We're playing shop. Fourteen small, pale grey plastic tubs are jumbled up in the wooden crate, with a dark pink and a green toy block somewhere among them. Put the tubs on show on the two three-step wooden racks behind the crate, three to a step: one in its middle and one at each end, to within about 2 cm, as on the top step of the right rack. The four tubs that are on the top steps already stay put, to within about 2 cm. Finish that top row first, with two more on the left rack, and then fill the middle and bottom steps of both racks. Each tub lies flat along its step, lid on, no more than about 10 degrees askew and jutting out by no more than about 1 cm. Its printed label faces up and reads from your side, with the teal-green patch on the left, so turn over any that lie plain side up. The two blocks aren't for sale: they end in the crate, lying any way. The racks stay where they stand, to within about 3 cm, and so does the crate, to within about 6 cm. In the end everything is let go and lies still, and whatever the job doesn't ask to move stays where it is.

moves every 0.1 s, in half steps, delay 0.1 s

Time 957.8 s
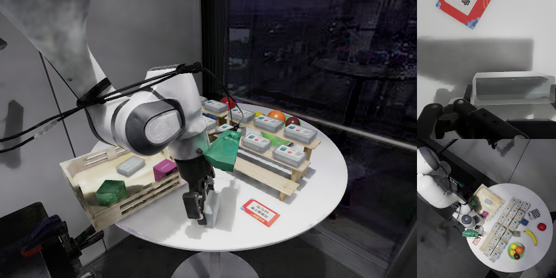C529 R498612350524597494476500403083e414467317

R514490497492506470500
R517490497494506472500
R518492498492504473500
R523494497492504473500
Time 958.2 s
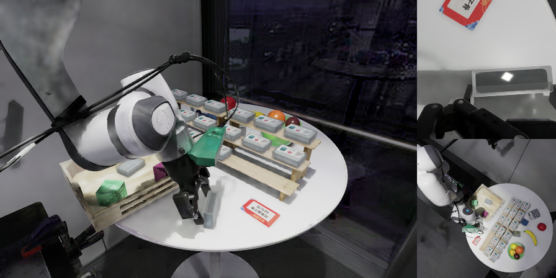C529 R496611349538592491475500403083e411466321

R530494495491504472500
R541494495490504470500
R549492495488504466500e508512524
R555492495487504462500e509512525
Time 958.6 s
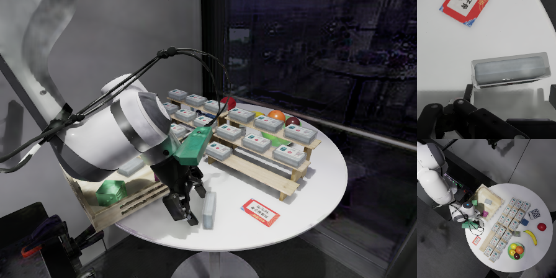C529 R494611349548587489476501403083e409466324

R557492499486504456500
R554492505486504454500
R551492510488504452500
R543496513486504454500
